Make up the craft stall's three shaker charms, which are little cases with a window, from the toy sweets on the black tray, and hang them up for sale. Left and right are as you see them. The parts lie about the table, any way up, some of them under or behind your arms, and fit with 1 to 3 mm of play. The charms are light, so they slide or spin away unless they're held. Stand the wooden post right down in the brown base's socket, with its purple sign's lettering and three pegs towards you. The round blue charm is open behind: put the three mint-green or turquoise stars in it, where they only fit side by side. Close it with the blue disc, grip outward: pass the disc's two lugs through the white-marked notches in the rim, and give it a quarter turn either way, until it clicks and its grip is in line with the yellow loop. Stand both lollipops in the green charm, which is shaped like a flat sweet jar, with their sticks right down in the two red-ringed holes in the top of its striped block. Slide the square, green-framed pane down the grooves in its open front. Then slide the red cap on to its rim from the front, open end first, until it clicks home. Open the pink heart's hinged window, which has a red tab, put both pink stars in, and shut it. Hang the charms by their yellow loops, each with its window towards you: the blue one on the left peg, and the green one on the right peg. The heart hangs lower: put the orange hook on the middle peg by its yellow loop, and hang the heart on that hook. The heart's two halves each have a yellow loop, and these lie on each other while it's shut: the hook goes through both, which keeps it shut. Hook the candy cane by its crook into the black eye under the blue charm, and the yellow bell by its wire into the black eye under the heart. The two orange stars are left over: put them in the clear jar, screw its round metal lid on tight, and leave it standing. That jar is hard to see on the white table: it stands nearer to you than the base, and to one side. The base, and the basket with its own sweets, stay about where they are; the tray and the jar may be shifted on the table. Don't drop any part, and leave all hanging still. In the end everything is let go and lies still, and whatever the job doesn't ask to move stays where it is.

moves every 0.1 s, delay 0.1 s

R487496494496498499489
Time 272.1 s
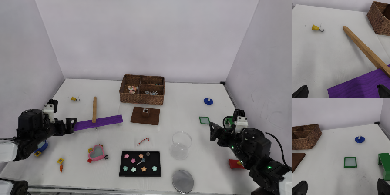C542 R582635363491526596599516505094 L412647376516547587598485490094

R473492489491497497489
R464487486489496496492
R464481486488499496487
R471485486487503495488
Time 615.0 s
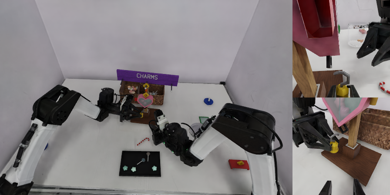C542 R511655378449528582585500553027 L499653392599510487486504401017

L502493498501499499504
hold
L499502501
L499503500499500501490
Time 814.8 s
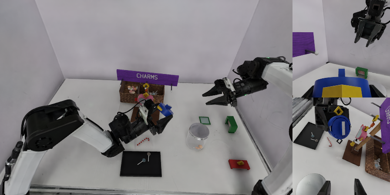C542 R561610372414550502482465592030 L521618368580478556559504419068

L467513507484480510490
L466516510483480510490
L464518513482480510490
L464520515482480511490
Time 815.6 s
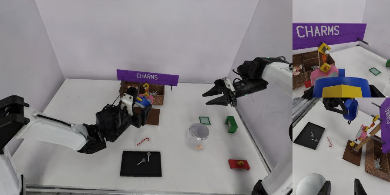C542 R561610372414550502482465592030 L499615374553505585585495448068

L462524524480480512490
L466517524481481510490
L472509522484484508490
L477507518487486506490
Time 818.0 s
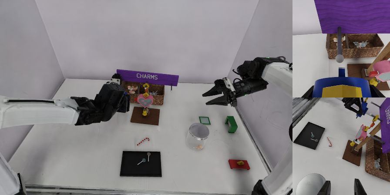C542 R561610372414550502482465592030 L475622389512543590599501487068

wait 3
L500498503
L500498506
L500497508500499500490
L501498508
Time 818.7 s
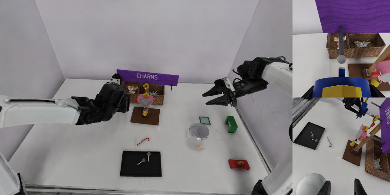C542 R561610372414550502482465592030 L474621390511543590599500488068

L502499508
L502500507498500501490
L502501505
L503501502
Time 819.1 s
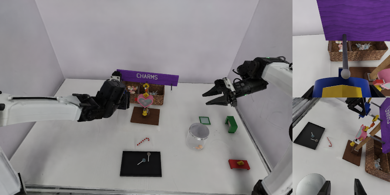C542 R561610372414550502482465592030 L474620393509543590599501490068

L503503499
L503503498
L503503499
L503502499
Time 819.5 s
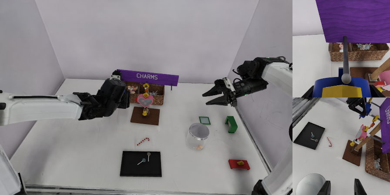C542 R561610372414550502482465592030 L474621393508543590599501490068

L503502499
L503501499
L503501499
L502500499
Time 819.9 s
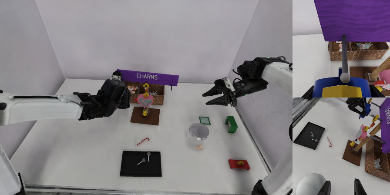C542 R561610372414550502482465592030 L474621393509544589599501489068

hold
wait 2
L501499501
L502500502501501500490
L502500503
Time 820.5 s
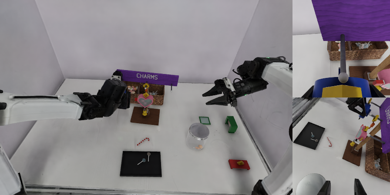C542 R561610372414550502482465592030 L474621393510544589599501489068

L501500503
L501499504
L501498505
L501497507
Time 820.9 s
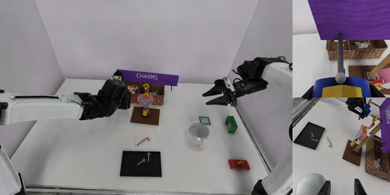C542 R561610372414550502482465592030 L475622393510545589599501488068

L501497507
L500496507
L500496507
L500496507
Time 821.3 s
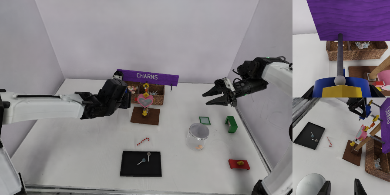C542 R561610372414550502482465592030 L475622394510545589599501488068

L501496508
L501496506
L501497505
L500497503
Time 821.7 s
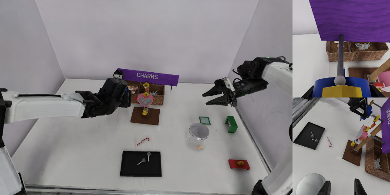C542 R561610372414550502482465592030 L475622395510545589599500489068

L500497503
L500497503
L500497503
L500497503
L500497502
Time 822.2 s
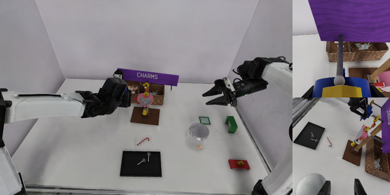C542 R561610372414550502482465592030 L475622395510544589599501488068

L500498501
hold
hold
hold
